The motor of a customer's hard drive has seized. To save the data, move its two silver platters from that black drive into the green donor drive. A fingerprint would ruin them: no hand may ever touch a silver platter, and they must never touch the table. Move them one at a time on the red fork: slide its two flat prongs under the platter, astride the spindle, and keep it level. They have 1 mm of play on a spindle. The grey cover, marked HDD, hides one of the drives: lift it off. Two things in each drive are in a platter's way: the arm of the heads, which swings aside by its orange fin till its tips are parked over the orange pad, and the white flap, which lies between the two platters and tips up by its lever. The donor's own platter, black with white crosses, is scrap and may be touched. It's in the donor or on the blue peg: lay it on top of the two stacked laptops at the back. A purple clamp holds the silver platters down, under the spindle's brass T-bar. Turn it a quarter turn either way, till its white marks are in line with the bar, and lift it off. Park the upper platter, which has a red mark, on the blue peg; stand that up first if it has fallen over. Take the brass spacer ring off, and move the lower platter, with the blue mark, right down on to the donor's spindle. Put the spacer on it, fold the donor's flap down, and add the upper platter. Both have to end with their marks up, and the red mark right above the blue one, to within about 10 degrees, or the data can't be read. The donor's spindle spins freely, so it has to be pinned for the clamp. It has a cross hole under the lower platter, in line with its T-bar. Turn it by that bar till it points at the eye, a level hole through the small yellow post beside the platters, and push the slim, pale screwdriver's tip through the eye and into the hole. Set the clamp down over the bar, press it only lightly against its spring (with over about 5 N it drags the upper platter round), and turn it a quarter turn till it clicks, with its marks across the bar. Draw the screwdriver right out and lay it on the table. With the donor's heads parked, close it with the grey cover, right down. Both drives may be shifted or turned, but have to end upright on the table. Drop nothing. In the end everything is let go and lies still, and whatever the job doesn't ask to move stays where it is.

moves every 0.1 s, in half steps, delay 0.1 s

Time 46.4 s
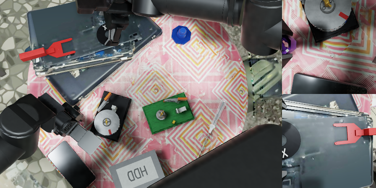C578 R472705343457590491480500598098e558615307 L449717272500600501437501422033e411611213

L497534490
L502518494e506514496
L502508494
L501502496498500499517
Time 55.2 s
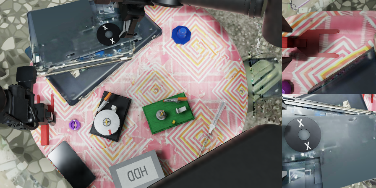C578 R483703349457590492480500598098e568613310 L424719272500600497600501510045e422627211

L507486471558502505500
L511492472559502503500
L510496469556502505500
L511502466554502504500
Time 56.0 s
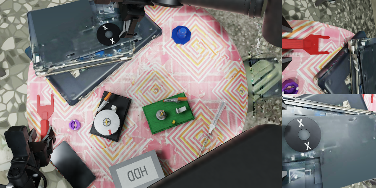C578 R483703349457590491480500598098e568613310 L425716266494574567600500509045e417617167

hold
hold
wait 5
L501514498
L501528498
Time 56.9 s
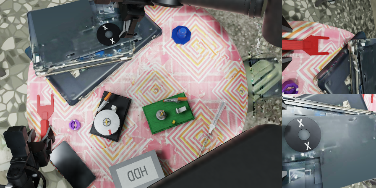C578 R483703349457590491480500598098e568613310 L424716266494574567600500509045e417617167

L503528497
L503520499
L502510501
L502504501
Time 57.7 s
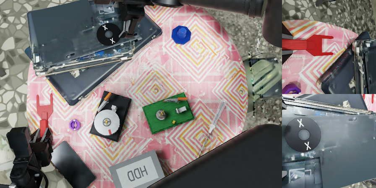C578 R483703349457590491480500598098e568613310 L424721266494574567600500509020e418620168

L503502499500500500490
L503502499500500500490
L503504499
L503504499
L503502499
L503502499
L503502497
L503502499
L503502499
L503502499
L503502497
L503502499
L503502499
L503502499
L503502499
L509474493
L515446484
L532430463
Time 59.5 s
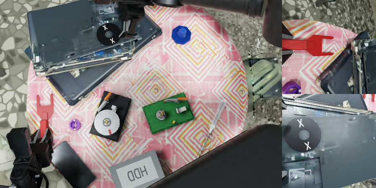C578 R483703349457590491480500598098e568613310 L425717265494574567600500510020e417617167

L548426448500504500490
L567448432499526497490
L575470422498542499490
L571492416498550499490
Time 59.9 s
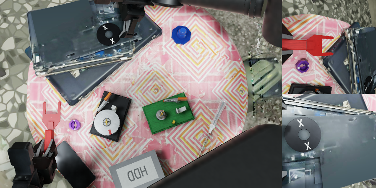C578 R483703349457590491480500598098e568613310 L435705254501573568600500498020e412602164

L571500420499554497490
L563504419497554501490
L563504421499556502490
L533502453500530500490
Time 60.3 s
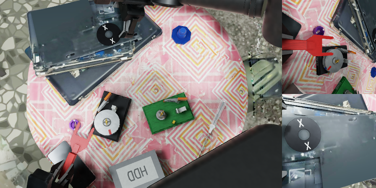C578 R483703349457590491480500598098e568613310 L451704238528573562591500458020e410593163

L505504482
L498500499
hold
hold
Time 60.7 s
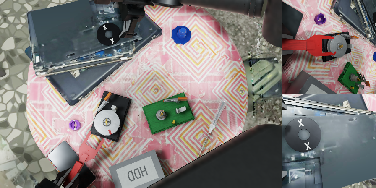C578 R483703349457590491480500598098e568613310 L453704234533573559587500451020e410593163

L498522499
L499542497
L499540497
L498530499
L497514501
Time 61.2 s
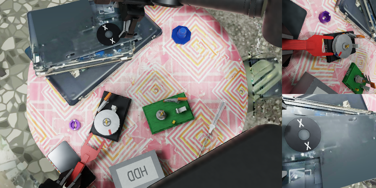C578 R483703349457590491480500598098e568613310 L453710234533573559587500451020e411598162

L500504500
L510500519
L522500538
L528496554
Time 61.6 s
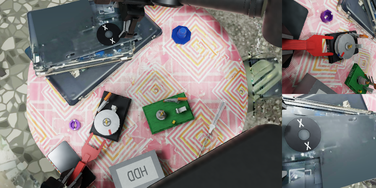C578 R483703349457590491480500598098e568613310 L454712235533574558587500451020e412601162

L526494555
L522494543
L517494534
L513496527
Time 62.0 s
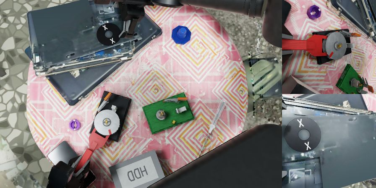C578 R483703349457590491480500598098e568613310 L459712244533574559587500451020e414606162

L513496528
L508496518
L503496510
L499496504
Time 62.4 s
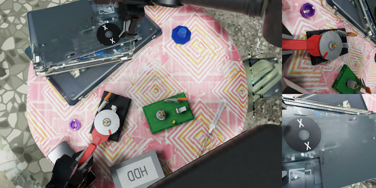C578 R483703349457590491480500598098e568613310 L461712247533574559587500451020e415609163

L499494504
L499492504
L499490504
L499488504
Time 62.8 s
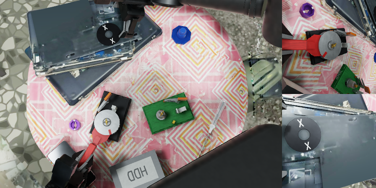C578 R483703349457590491480500598098e568613310 L461711247533574559587500451020e414608163

L499486504
L499482504
L497480503
L497474503
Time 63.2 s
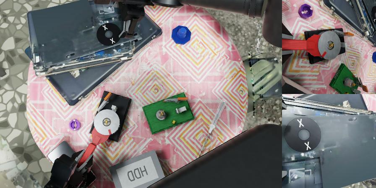C578 R483703349457590491480500598098e568613310 L461709247533574559587500451020e413606163

L499468504
L499480504
L499492504
L499498504
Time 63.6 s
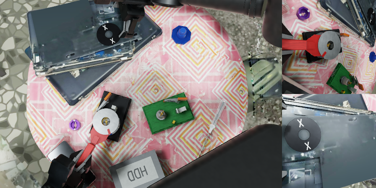C578 R483703349457590491480500598098e568613310 L461705247533574559587500451020e412602163

L499498504
L499498504
L499498504
L499498504
L499498504
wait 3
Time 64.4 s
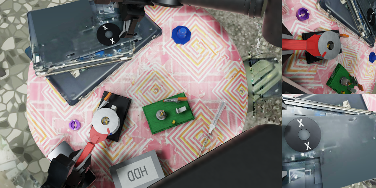C578 R483703349457590491480500598098e571613310 L461704248533574559587500451020e412603164

hold
R552498505499502502500 L524488526
R605496511499504504500 L548478553
R638500519499506502500 L562474573
R629496511499504502500 L558480572
R626494508499504504500 L560488572
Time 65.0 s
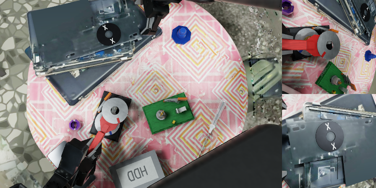C578 R503702351455589492482500598098e588611311 L470702257533574558587500451020e415612166

R629498509499506504500 L559492574
R631498510 L560494572
R627496509499504502500e589490464 L561496571
R629498509499506502500e583490461 L559500568e552576554
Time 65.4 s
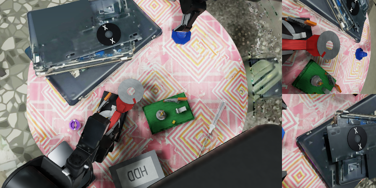C578 R528700353453588493485500599098e608607307 L482700272533574559587500451020e422628174

R630500507497506503500 L559500568498500499490e557570558
R631498510499506502500 L559498568
R634498515500506500500 L557496574
R581500508 L559502568
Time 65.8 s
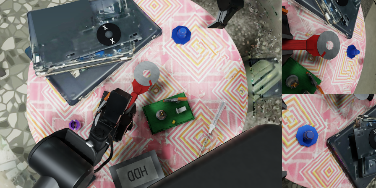C578 R554699355450586494487500599098e622604300 L495700286533574558587500451020e433641187

R529502503 L560502566
L560510566500498500490
L558518565
L554534560
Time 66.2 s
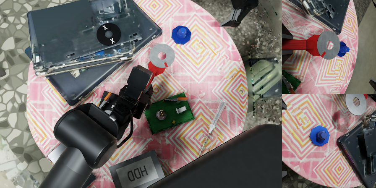C578 R561699356451587494489500599098e625602298 L507701300533574559588500452020e444648201

L552542559
L533528532
L512510507
L501504498
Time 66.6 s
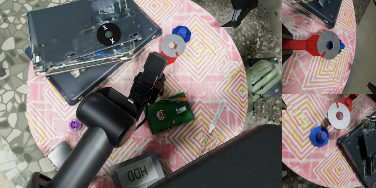C578 R561699356451587494489500599098e625603298 L515707309532574559588500452020e453650211

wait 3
L512502520
L525502542
L533496553
L531498553
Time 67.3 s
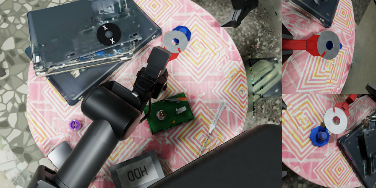C578 R561699356451587494489500599098e625603298 L518707314532574559588500452020e456650215

L531500553
L531500553
L518498531
L505498510e497492514
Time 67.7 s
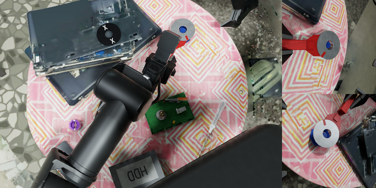C578 R561699356451587494489500599098e625603298 L524707325532574559588500452020e463648224

L500512500e491494507
L495520502
L496522499
L498518499
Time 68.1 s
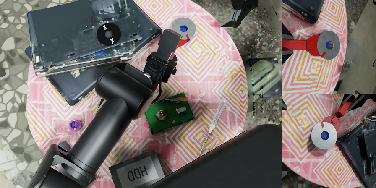C578 R561699356451587494489500599098e625603298 L524709325532574559588500452020e462647226

L498516499
L500516500
L503516499e492494510
L503514499e489492511
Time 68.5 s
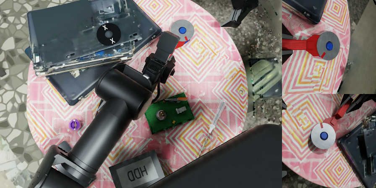C578 R561699356451587494489500599098e625603298 L524712325533574559588499452020e463647226

L495514502
L496514500
L499508497
hold
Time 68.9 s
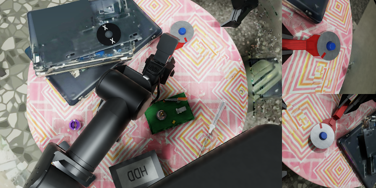C578 R561699356451587494489500599098e625603298 L523715326532574559588500452020e462647228

L498500493
L495500485
L492504482
L491504479e478498491
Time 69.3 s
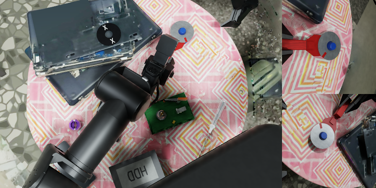C578 R561699356451587494489500599098e625603298 L523715324533574559588500452020e460647226

L484502468e467498481
L475500460
L474500451
L477504444
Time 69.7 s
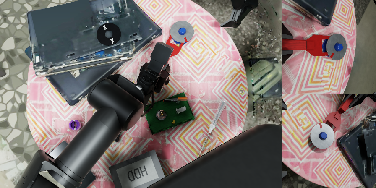C578 R561699356451587494489500599098e625603298 L519715318532574559588500452020e454647222

L486504465
L497502486
L503498497
hold
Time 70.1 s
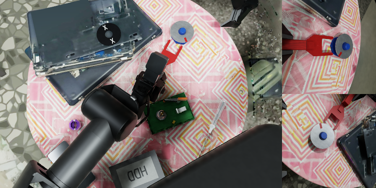C578 R561699356451587494489500599098e625602298 L516715313532574559588500452020e450647217

hold
hold
R462500466500500500489 L484468475
R425502433500498500489 L466436450
R404500409499494502481 L444428435
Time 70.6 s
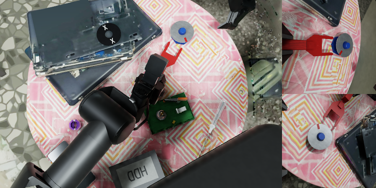C578 R556699352451587495490500599092e626602298 L514711308532575558588500452020e447646214

R409502409498494499487 L435432424
R409502409498494499481 L423460410
R404500409500494500487 L420480407502502501490
R406500410498494499481 L419496400
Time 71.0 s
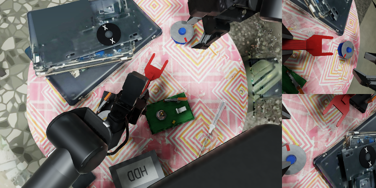C578 R538699335452587495488499599070e624604298 L500700292532574559588500452020e432640198

R406500410498494499487e465542508 L420498401e442434394
R405500412500494500481e457548505 L419502398e450424397
R404500409499494502487 L421502399498502499490
R404500409497494501481 L419504398
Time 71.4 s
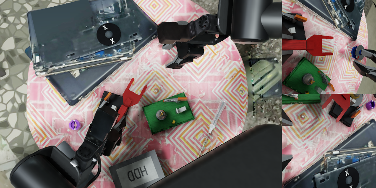C578 R519700318453588493485499599049e616612300 L484699272533574559587500451020e419625178

R405498412497494501487 L417504397
R405498414500494500481 L420506396497502501490
R407498415500496500487 L420510396
R403498411499496502481e415562482 L426522403
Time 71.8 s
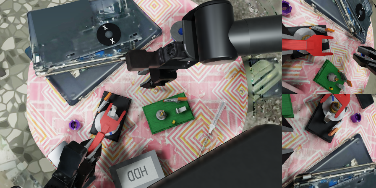C578 R501700300454588492482500598027e602621302 L467698253534573559586500450020e411604166

R407500413500496500487e409562474 L431534411497502501490
R406500410498496499481 L441542419
R407498413497496501487 L443546425
R445500449 L469530454
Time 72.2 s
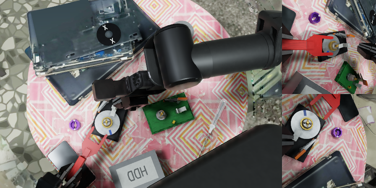C578 R481700283454588491480499598002e584632298 L454704237535573559586501449020e410593163

R484502481 L488512480
R501504503
hold
hold
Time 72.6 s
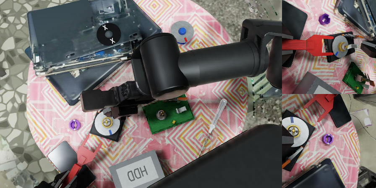C578 R477700278454588490479500598000e578635295 L451707233534574558586500449020e410593163

R500524500
R500546496
R507542498
R507522509
R508506524
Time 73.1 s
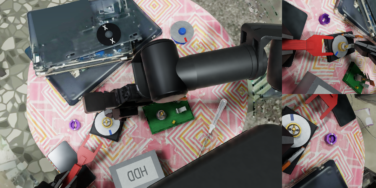C578 R477706279454588490479500598000e579635294 L451707232534574558586500449020e410593163

R511502532
R510504534
R511508532
R510512525
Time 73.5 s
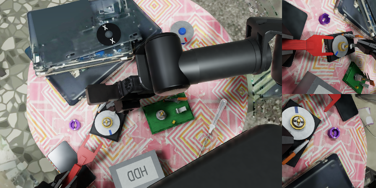C578 R479707284453588489479501598000e580633296 L451707232534574558586500449020e410593163

R507514520
R505516515
R506516513
R505510508
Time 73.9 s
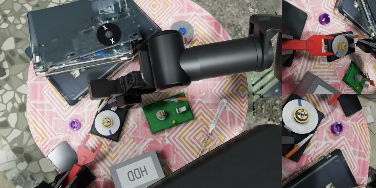C578 R479710287453588490479500598000e581633297 L451707232534574558586500449020e410593163

R503506503
hold
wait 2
R503474503
R504444506501498498500
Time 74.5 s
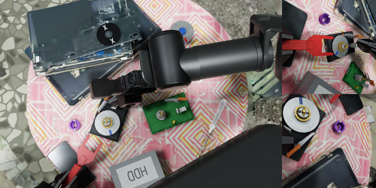C578 R480710287454588490479501598000e581632297 L451707232534574558586500449020e410593163

R483446476501486503523
R468468445500474506523
R466488412498466506540
R464494411500466506530
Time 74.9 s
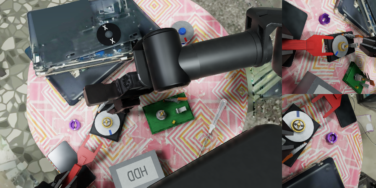C578 R477703280455588484467500594023e579630300 L451707232534574558586500449020e410593163

R479498445499480504518
R494498483500494500505
hold
hold
